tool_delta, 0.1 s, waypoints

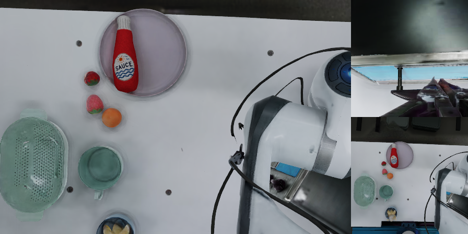R 380 810 26, 33 93 -16, -56 5 -83, 1. Camera 1053, 3 100 5, 100 -3 0

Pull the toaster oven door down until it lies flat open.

R500507544499499495499
